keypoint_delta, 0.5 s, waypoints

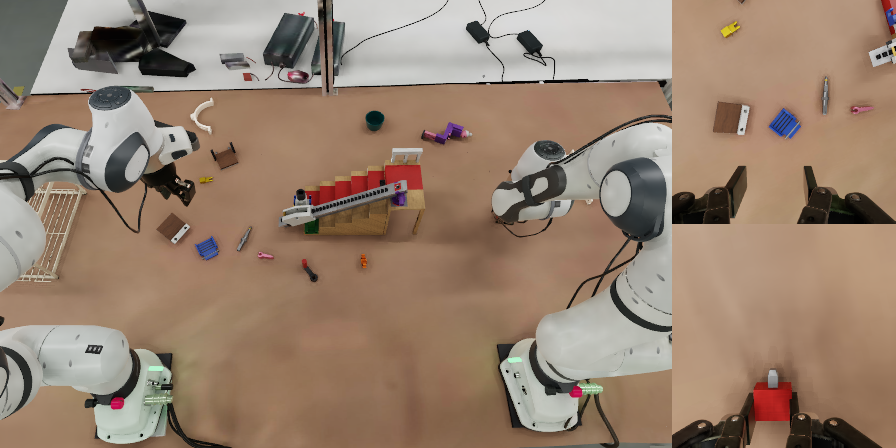R 491 1186 611, 1 100 0, -19 0 -98, 30. L -396 918 527, 0 100 0, 94 0 -34, 51. Camera 1206, -1 90 44, 100 1 0

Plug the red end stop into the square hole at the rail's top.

R490430501494500468506500528 L500500501496500500505500498
